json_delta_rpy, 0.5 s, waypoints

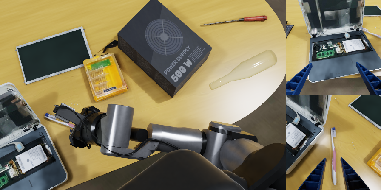R 413 35 73, 48 31 -82, 52 -85 -2, 33. L 332 317 109, 78 -22 -59, -28 -96 -1, 101. Camera 127 -13 1128, 23 -16 -96, -58 -82 0

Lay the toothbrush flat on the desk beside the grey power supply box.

{"right": {"position": {"x": 5.6, "y": 0.3, "z": -21.8}, "rotation": {"roll": -1.3, "pitch": -0.6, "yaw": 0.1}}}
